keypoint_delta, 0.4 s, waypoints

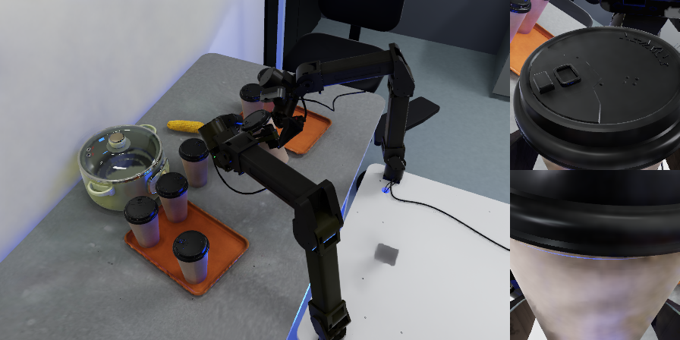R 42 864 930, -35 35 -87, -69 53 49, 71. L 20 831 932, 48 35 81, 81 -53 -25, 78. Camera 1111, 0 72 70, 100 0 0

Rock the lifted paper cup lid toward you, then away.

R508500497449540532492464499 L519496492446542519498462506
